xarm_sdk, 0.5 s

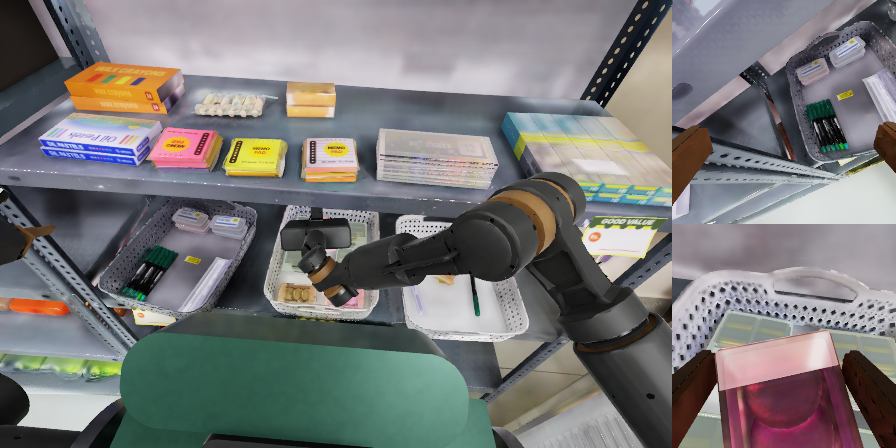R 541 45 114, 83 5 -56, 11 -99 7, 55. L 293 456 344, 79 0 -61, -33 -85 -42, 72. Camera -15 -17 697, 69 2 -72, 7 -100 4
right.set_servo_cartesian([540.7, 44.5, 114.0, 173.0, -55.9, 11.9])
right.set_gripper_position(650)
left.set_servo_cartesian([292.8, 456.0, 344.3, -145.3, -42.1, -46.1])
left.set_gripper_position(850)

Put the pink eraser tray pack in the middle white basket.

right.set_servo_cartesian([508.9, 84.5, 92.1, 176.6, -51.5, 7.3])
right.set_gripper_position(518)
left.set_servo_cartesian([292.7, 454.1, 346.3, -145.2, -42.2, -46.2])
